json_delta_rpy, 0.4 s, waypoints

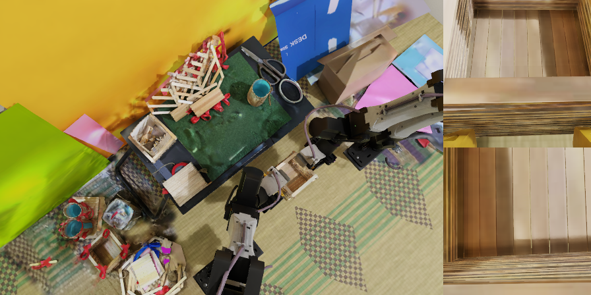R 81 -84 170, -9 61 -78, 99 -2 -13, 6. L 97 55 197, -7 -70 -71, -99 0 11, 48. Camera 85 269 1184, 21 -16 -96, -62 -79 0

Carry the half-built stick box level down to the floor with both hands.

{"right": {"position": {"x": 0.0, "y": 18.6, "z": -45.6}, "rotation": {"roll": 6.3, "pitch": -0.4, "yaw": 3.1}, "grip": 0.07}, "left": {"position": {"x": -3.5, "y": -5.4, "z": -67.5}, "rotation": {"roll": -1.1, "pitch": 0.6, "yaw": 1.7}, "grip": 0.50}}
